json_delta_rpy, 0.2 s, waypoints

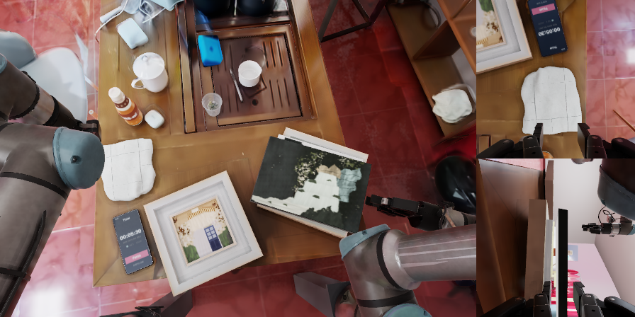R 280 -380 70, 43 90 -2, -2 3 100, 30. L 473 318 233, 0 0 -100, 0 100 0, 43. Camera 201 0 851, 30 -4 -95, -13 -99 0

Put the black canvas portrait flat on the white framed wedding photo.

{"right": {"position": {"x": 3.1, "y": 7.3, "z": -0.2}, "rotation": {"roll": -0.3, "pitch": 0.1, "yaw": 0.0}}, "left": {"position": {"x": 0.1, "y": 0.0, "z": 0.1}, "rotation": {"roll": 0.1, "pitch": 0.1, "yaw": -0.3}, "grip": 0.50}}
